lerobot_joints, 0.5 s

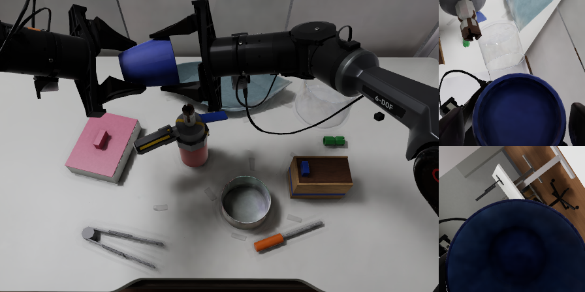R joints 23 110 -82 87 55 14, 372 60 299, 11 96 -24, -59 -13 -80, 75. L joints -8 88 -69 -52 52 -82, 357 110 301, 36 -70 -61, 93 25 27, 68. Camera 0 -28 706, 48 0 -88, 1 -100 0
{"right_j1.pos": 23.4, "right_j2.pos": 110.3, "right_j3.pos": -81.8, "right_j4.pos": 87.2, "right_j5.pos": 55.1, "right_j6.pos": 14.2, "right_grip.pos": 76, "left_j1.pos": -8.4, "left_j2.pos": 88.0, "left_j3.pos": -69.1, "left_j4.pos": -52.4, "left_j5.pos": 52.2, "left_j6.pos": -82.0, "left_grip.pos": 68}

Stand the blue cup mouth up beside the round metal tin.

{"right_j1.pos": 23.6, "right_j2.pos": 110.1, "right_j3.pos": -81.5, "right_j4.pos": 87.3, "right_j5.pos": 55.1, "right_j6.pos": 14.3, "right_grip.pos": 66, "left_j1.pos": -8.6, "left_j2.pos": 87.5, "left_j3.pos": -69.0, "left_j4.pos": -52.2, "left_j5.pos": 52.4, "left_j6.pos": -82.4, "left_grip.pos": 88}
